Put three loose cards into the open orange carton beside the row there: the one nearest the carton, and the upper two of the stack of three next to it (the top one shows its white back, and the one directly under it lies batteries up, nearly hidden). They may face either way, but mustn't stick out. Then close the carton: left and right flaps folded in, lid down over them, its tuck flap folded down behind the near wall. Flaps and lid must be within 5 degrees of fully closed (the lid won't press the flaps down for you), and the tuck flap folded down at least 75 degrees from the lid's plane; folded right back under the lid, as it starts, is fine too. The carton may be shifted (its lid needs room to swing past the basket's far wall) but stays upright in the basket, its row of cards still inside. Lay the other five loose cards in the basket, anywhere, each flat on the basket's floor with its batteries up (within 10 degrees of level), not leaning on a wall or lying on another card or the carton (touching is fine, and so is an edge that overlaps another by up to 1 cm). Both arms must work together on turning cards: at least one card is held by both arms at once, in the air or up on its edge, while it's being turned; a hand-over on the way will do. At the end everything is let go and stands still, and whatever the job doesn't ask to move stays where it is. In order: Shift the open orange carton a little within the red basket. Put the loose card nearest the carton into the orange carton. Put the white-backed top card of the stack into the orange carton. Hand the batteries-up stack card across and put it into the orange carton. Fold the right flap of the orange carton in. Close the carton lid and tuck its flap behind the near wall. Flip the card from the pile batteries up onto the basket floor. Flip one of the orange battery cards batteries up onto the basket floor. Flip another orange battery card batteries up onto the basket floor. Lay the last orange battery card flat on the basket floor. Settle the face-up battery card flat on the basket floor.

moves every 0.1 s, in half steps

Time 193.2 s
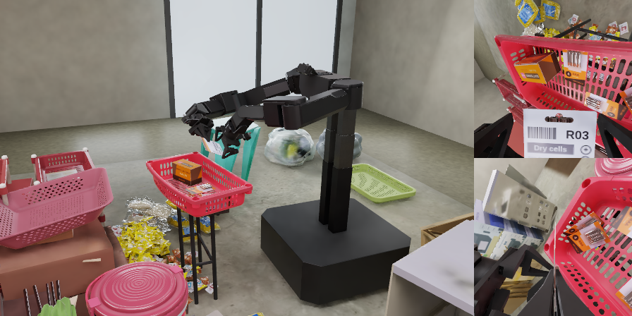C520 R470642682538553424432571516002e493614785 L482653690451578539533558425093e554587620

R499502504 L501506496
R499500504 L502506494
R499502504 L502508494
R499500504 L514488486
R499500504 L526468475
R494504500506494513498 L535470457
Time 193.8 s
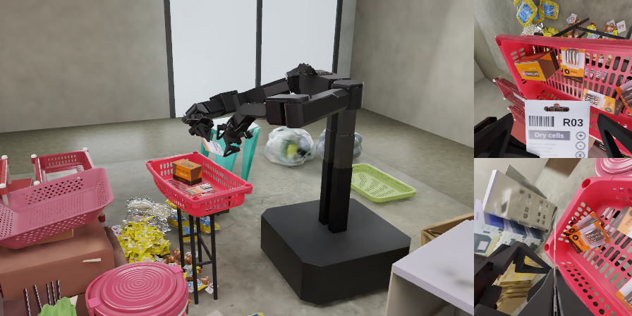C520 R469643683538554425431570516002e493613784 L484649687450578538532557425093e556585618

R488508493511488527498 L540486448
R485504484513488534498 L536510458500498494500
R489488477511486536498 L525510473
R490488480511484536498 L512508490
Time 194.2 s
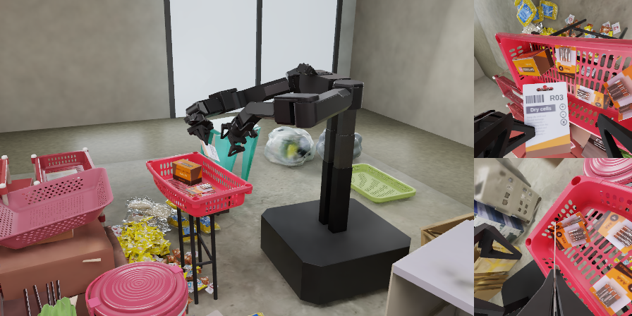C520 R467646681530568433415551514002e492609780 L488648681451578539534558426093e563583613

R485494482511484536498 L508508495
R483498483511486536498 L505510493
R479498486511486536498 L505510493
R471504502511486534498 L505510493
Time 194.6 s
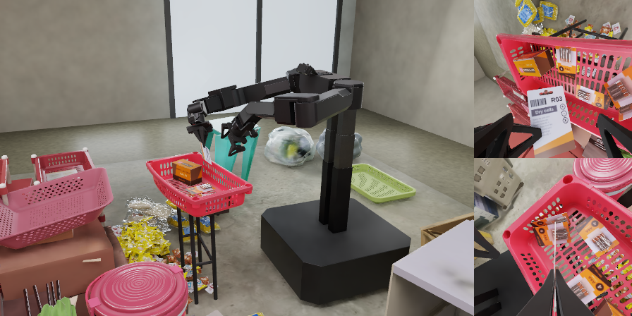C520 R464648679519579442404528507002e491604775 L489647681451578539533558426093e563583613

R457510514513486534498 L505510491
R444516531511488534498 L505510491
R437518535510490531498 L505508493
R454510528507494522498 L504506495
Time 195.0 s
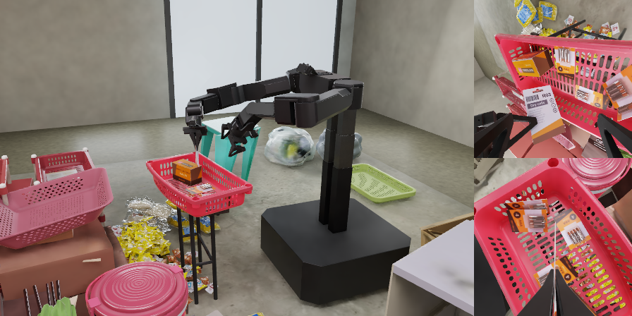C520 R455653684506586449400506499002e491601773 L489648680451578539534558426093e563583613

R449510530509496522498 L503506497
R445512533511490529498 L503506497
R451506531507496522498e501492498 L503506497
R455510524507494522498e501494498 L503506497
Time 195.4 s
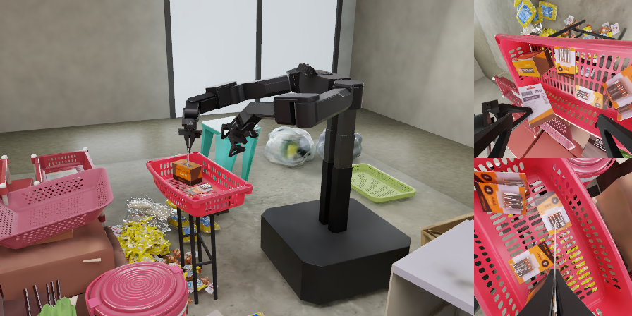C520 R446658690494589455401489493002e491599773 L489648680451578539534558426093e563583613

R456520520507488528498 L503506497
R464532512512488532498 L503506497
R482534498513486534498 L503504497
R498532476511482534498
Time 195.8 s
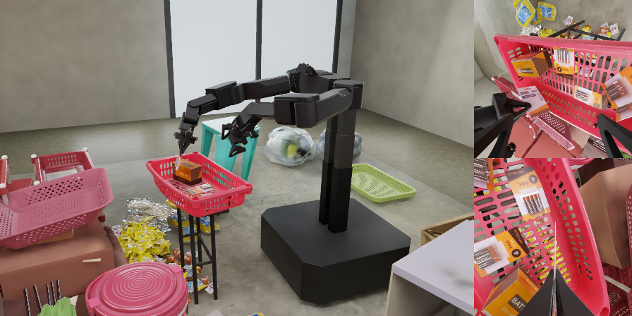C520 R437664694475588460407466485002e491599771 L489648680451578538534557426093e563583613

R517536464512478532498
R521542461512478532498
R526550463513478528498
R524556468513480528498
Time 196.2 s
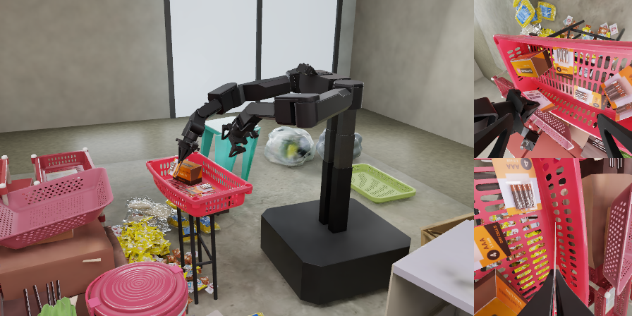C520 R435671689457583465420447472002e492602767 L489648680451579538534557426093e563583613

R520550467513478530498
R523550472511482523498
R521548476508488513498
R520542480505490508498
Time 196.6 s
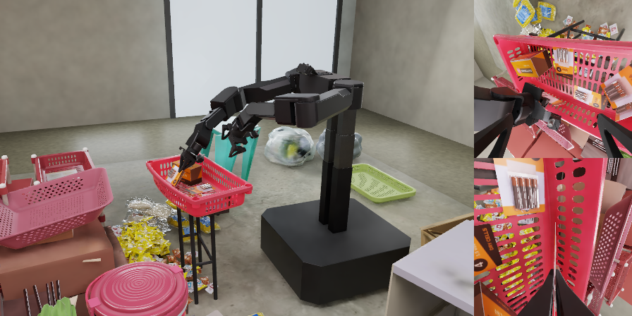C520 R437680685447578466432437462002e493606763 L489648680451579538534557426093e563583613

R514532486502494505498
R506526494e504522495
R499522502
R502522501
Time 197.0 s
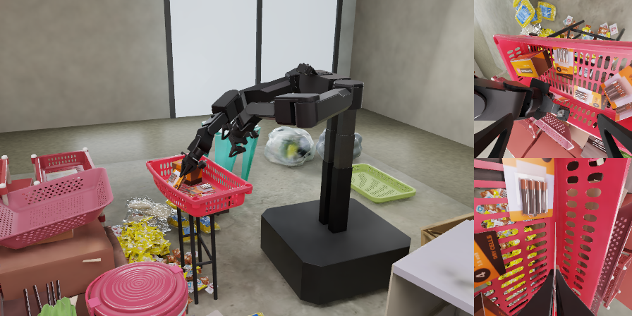C520 R437685685446577466434436460002e494610762 L489649680451579538534557425093e563583613

R504516495
R504508495
R504510495
R503514497
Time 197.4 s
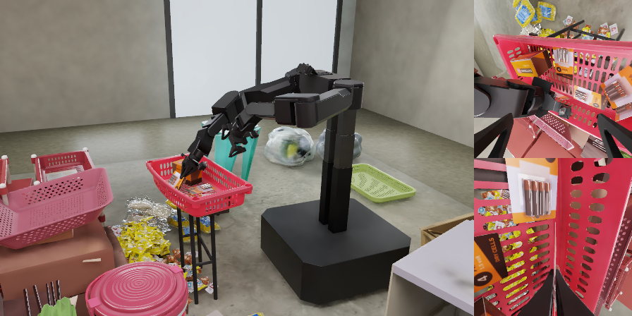C520 R438686684447577465434436460002e494611761 L489649680451579538534557425093e563583613

R503514497
R505510498
R503504497
R503502497
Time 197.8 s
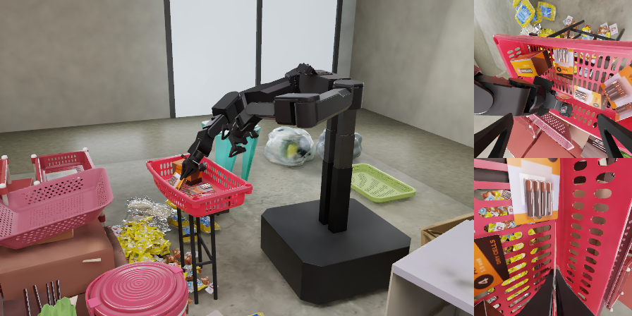C520 R438687684447577465434437460002e495612760 L489649680451579538534557425093e563583613

R503502497
R503502497
R503502497
R503502497
R503502497
R503502497
R503502497
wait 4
R497508501502500501498 L515500476507490498500
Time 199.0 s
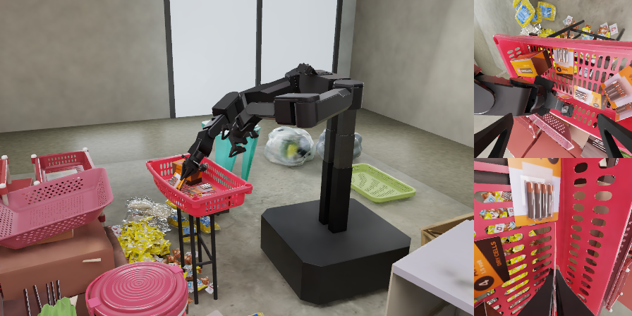C520 R438688684447577465434436460002e495612760 L489648679451578538534557426093e565583612

R495516502 L531500450512480496500
R494520504504502501498 L535500445515480495500
R493522508 L538504452515482493500
R491518507 L541504462518480492500
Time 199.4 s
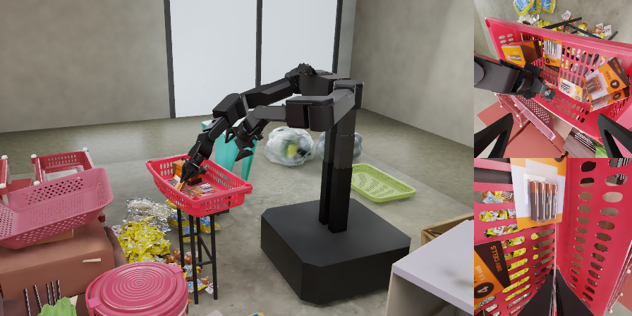C520 R438691684446577466434436459002e496613758 L495648667447577535545561435093e575584606

R493514508503504503498 L536500466515484493500
R493510508 L533502463515484493500
R498510506 L532500469517484493500
R496508505 L524502481512490496500
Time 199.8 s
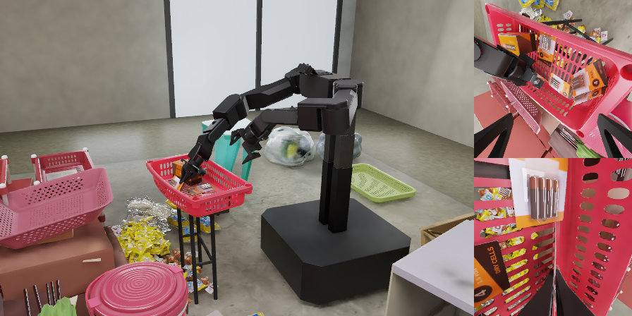C520 R437692684445577467435436460002e496614757 L501648658445576535554564445093e585585601

R498508506 L515502488510494497500
R500508506 L511500500510496497500
R507516511503500499514 L510502502508496496500
R514526514503500499508 L508502503505498498500
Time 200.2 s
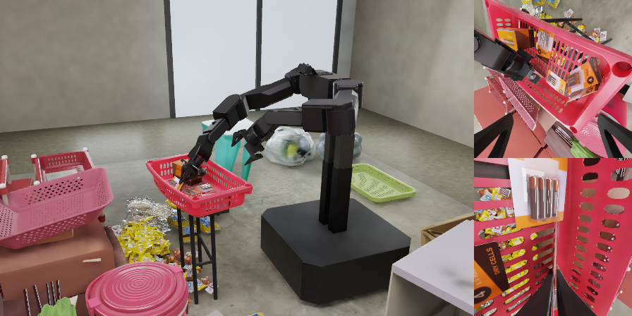C520 R437693684445576467435435460008e496615757 L502648656445576535555565448093e589586600

R514526516503500499506 L505502510505500498500
R514524516 L504502512505500498500
R508516513 L503502510505500498500
R505516517 L502502511505500498500
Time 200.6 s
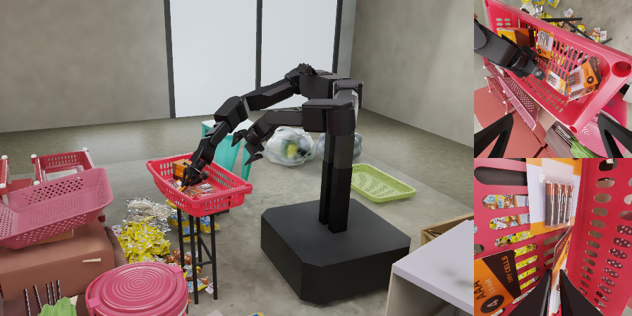C520 R440696684445577467435436460011e497617757 L502648656444575535555565448093e589586600

R503516520 L503502510505500498500
R503518520503500499508 L504502512506500496500
R501518522501500498508 L505502510505500498500
R498518523500502500505 L502500511507500498500
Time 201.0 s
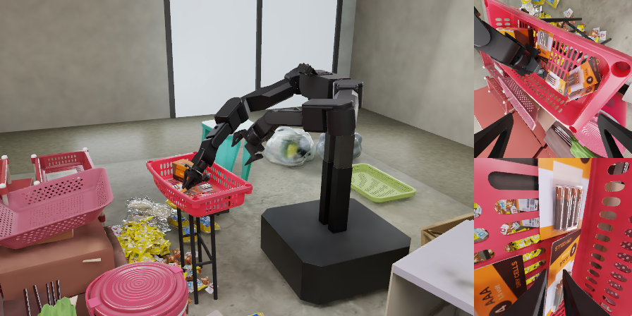C520 R441699684445577466435436460018e497619757 L503648656444576535555565448093e589586600

R495514526 L502502511505500498500
R493510525 L503502510505500498500
R492504523 L503502510505500498500
R490502522 L503502510505500498500
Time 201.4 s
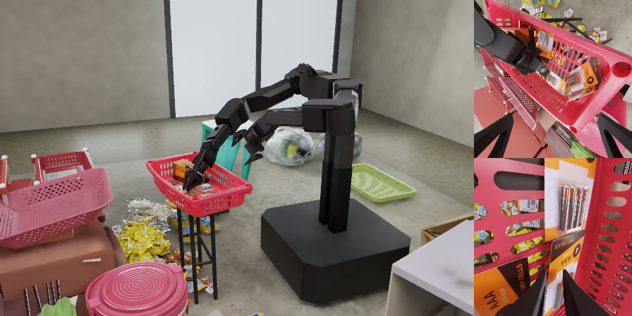C520 R441700684445577466435436460018e497619757 L502648656444575535555565448093e589586600

R490502522 L503502510505500498500
R490502522 L503502510505500498500
R490502522 L503502510505500498500
R490502522 L503502510505500498500
R493502519 L504502508
R497500508 L501500504
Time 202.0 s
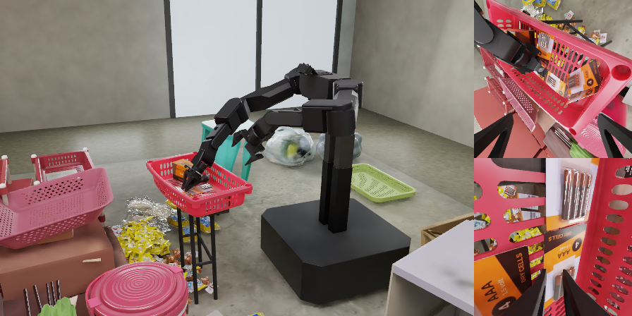C520 R440700687445577468434436460018e497619759 L503649657445575536556565449093e589586600

L501500504
R504498495
R503498497
R504498495 L501500504
R503498497
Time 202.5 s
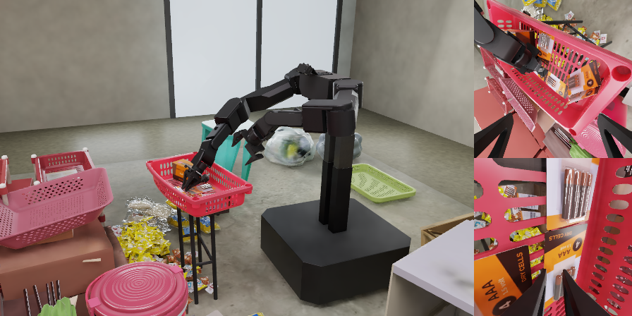C520 R440700687445577467434436460018e497619759 L503649657445575536556565449093e589586600

R503498497
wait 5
R499502502
R499504502
R509496505
R517486512
R523478513
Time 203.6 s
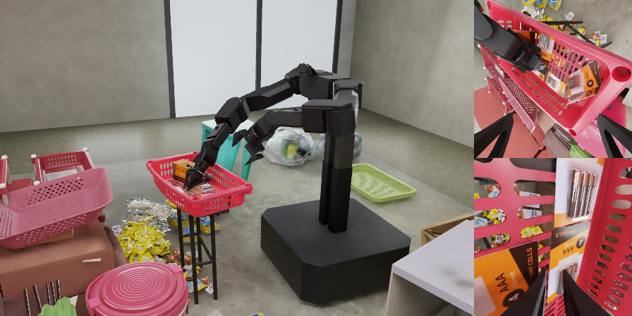C520 R443700689444577469435436459018e496619762 L503649657445575536556565449093e589586600

R523472508
R525474490489510490540
R521474476481522482540
R519478471479526482527
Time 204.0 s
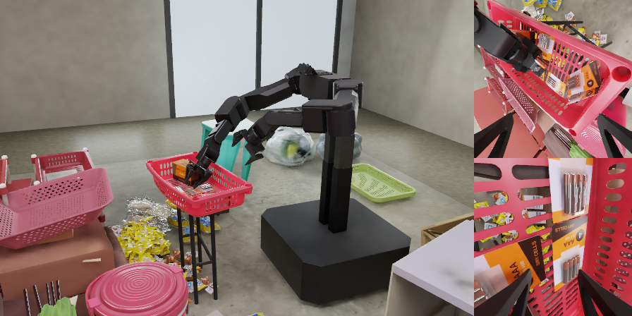C520 R446696689446579470427439470055e495619767 L503649657445575536556565449093e589586600

R524490475480526478508
R532500475479524475500
R530500475478526477500
R529496472478526477500
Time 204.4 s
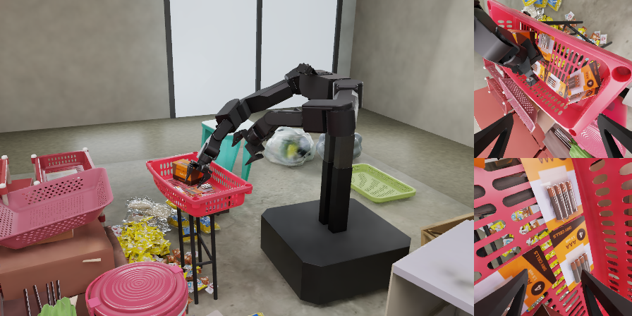C520 R449694687452582470415448494059e496623769 L503649657445575536556565449093e589586600

R530494470480524478500
R531494473480526478500
R532494469478526477500
R536494464478524477500
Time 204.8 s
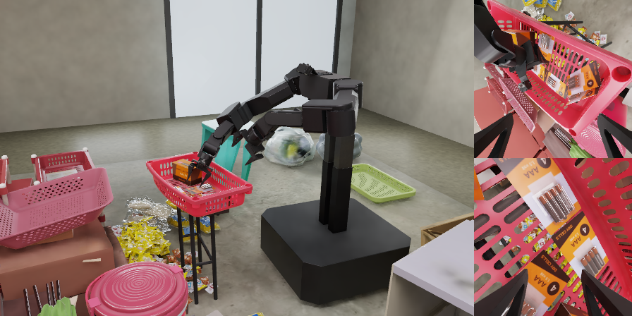C520 R451693687457585469410461519059e498628771 L503649657445575536556565449093e589586600

R537494462478524477500
R541492457477522477500e520542490
R543492456477522477500e521544488
R541492457477524477500
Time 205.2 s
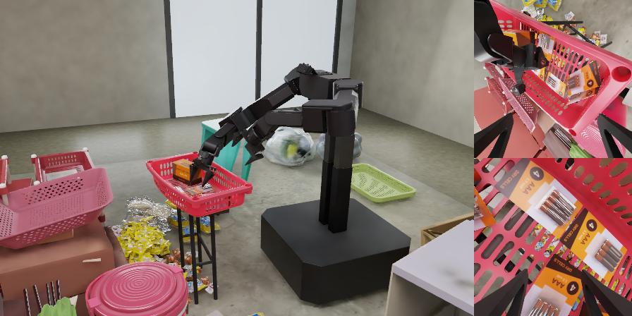C520 R455692684463586466412478541059e501634772 L503649657445575536556565449093e589586600

R540490459478522477500
R538486459477524477500
R538488459477524477500
R541492457478522477500
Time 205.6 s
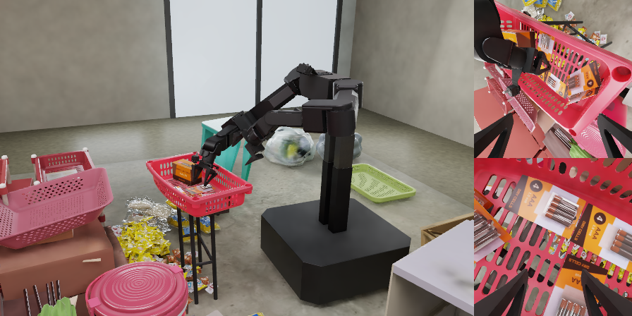C520 R459691681467586462420496560059e503639771 L503649657445575536556565449093e589586600

R540492459478522477500
R540490459477524477500
R540490461477524477500
R540490461477524477500
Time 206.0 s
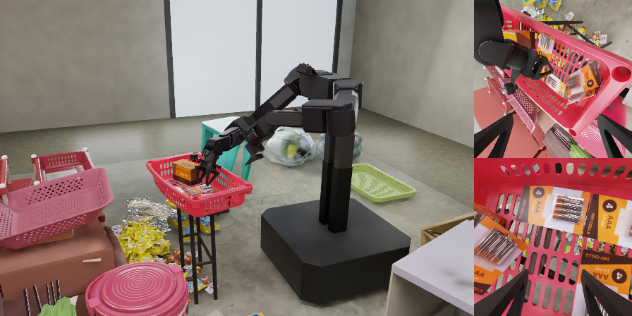C520 R462690678471585457435515574059e507645769 L503649657445575536556565449093e589586600

R540488459477524477500
R540486459477522477500
R540486459477522477500
R537486462477524477500
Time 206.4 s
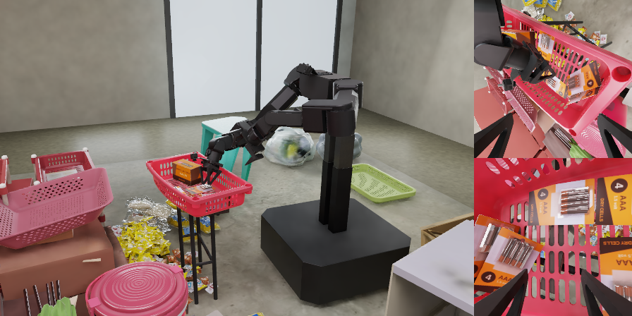C520 R467688675474584451454534582059e512651767 L503649657445575536556565449093e589586600

R537488462477524477500
R537488462477524477500
R537488462477526477500
R537486462477526477500
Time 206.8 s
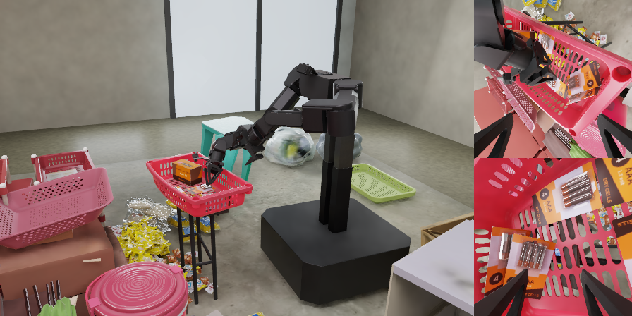C520 R470687672475580446477549584059e518656763 L503649657445575536556565449093e589586600

R540486461477524477500
R533492461478520479500
R529498460481518481500
R521506465488512487500
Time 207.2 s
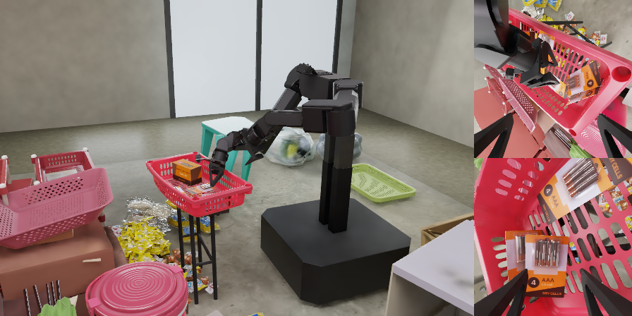C520 R473686668474576441495560580059e523660758 L503649657445575536556565449093e589586600

R518510468493504491500
R513518475496500492500e498494489
R509524480497502490500e495492492
R502518490
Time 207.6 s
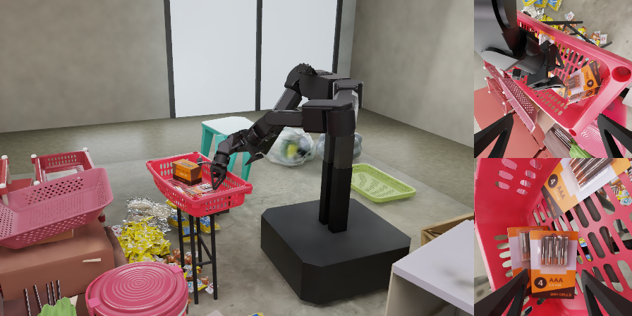C520 R476688665476575438499563577059e525661756 L503649657445575536556565449093e589586600

R500510489
R497506486
R496506488
R500502487
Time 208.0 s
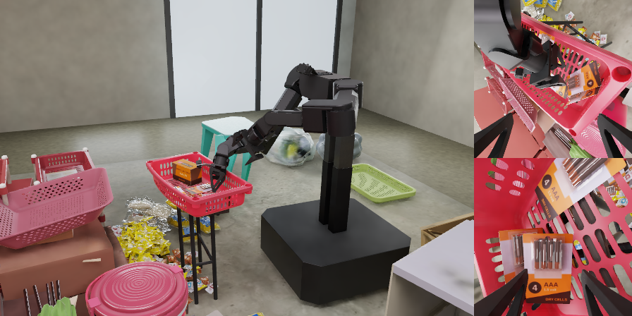C520 R475691665476576439500562578059e524660756 L503649657445575536556565449093e589586600

R504496484
R504494484e492490493
R504492484e492490493
R497494490
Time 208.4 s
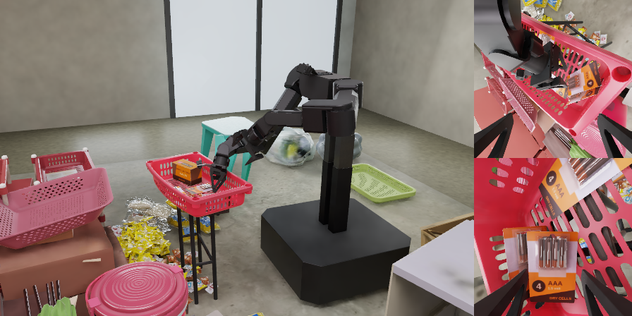C520 R475690663477575438500564577059e524660756 L503649657445575536556565449093e589586600

R499496491
R499498491
R499496491
R498498493
R498498493
R498498493
R498498493
R499498491
R498498495
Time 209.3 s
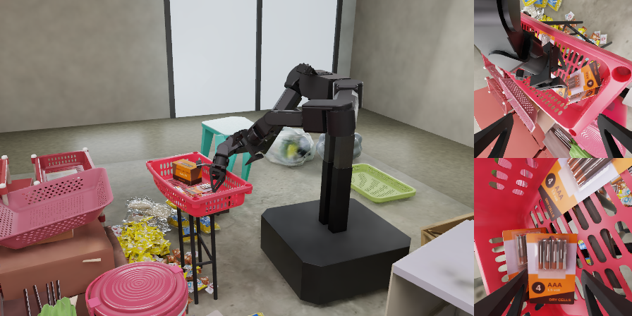C520 R475690663477575438500563577059e524659756 L503649657445575536556565449093e589586600

R500496494
R502498494
R502498494
R502498494
R499508485501500503500
R494518475
R503518475
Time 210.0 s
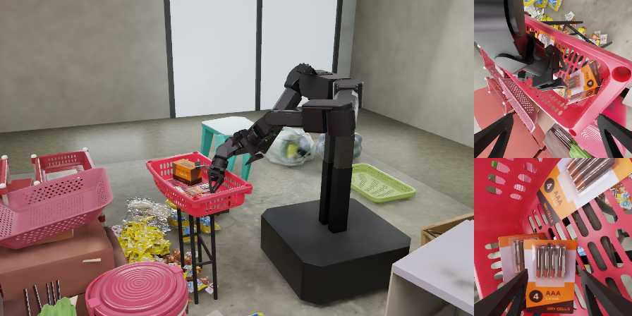C520 R473692662475576440499562578059e523659755 L503649657445575536556565449093e589586600

R504514476
R501512479
R501514479e490484488
R505510481499500497500e488484491
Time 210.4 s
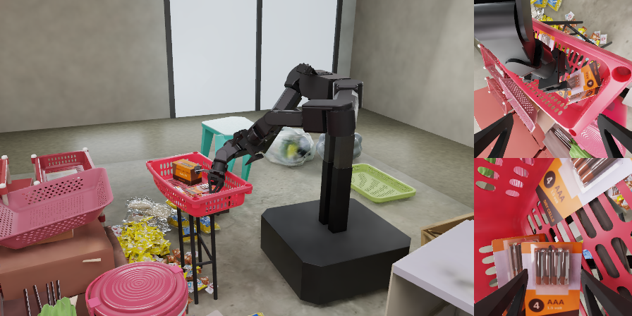C520 R473695659475575439500563578059e523657752 L503649657445575536556565449093e589586600

R498508489
R497510490
R500516489
R505508487
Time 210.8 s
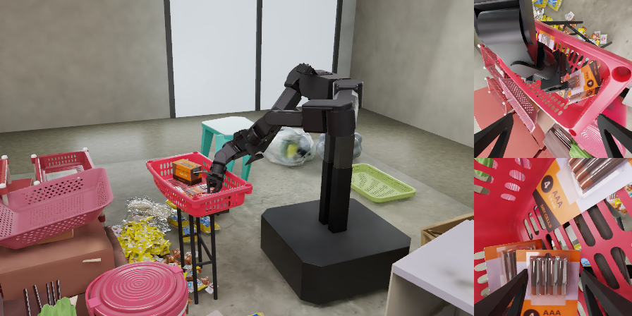C520 R471697659474576440499562579059e521656751 L503649657445575536556565449093e589586600

R509502482
R509500482e489486494
R508498484e489486496
hold
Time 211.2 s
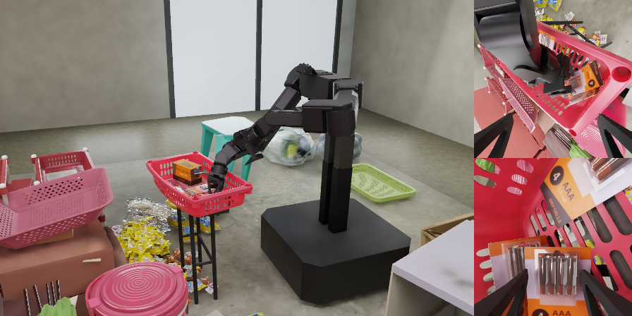C520 R473697655476575438499563577059e520654750 L503649657445575536556565449093e589586600

R499504502
R501506503
R499504502
R501504503
R499504502
hold
R501504503
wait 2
R499504502
R497506501
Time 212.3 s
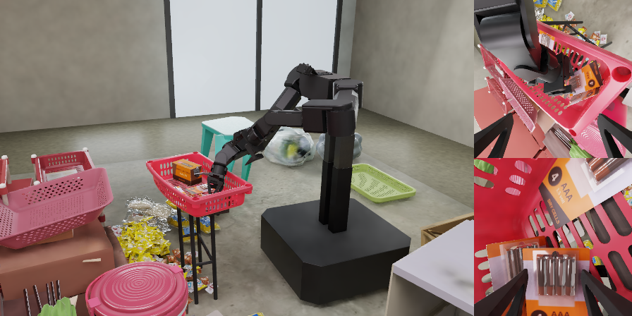C520 R473697655476575439499563578059e520654750 L503649657445575536556565449093e589586600

R497506501500500500471
R499506502502502501471
R499502502500502500484
R500502500500500500489
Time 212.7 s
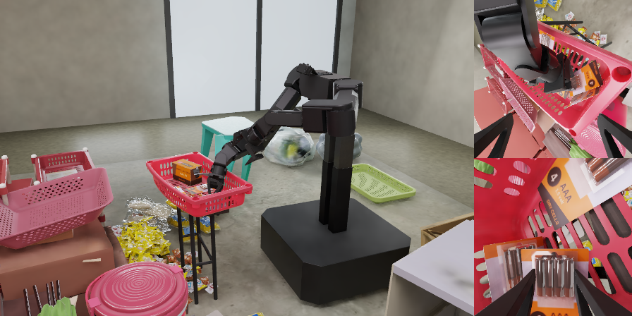C520 R472698656475575439499563578042e520654750 L503649657445575536556565449093e589586600

R500502500500500500489
R502502501500500500489
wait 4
R502482511
R503462522
R490438528502494505490
R485428531506488506490e455466535
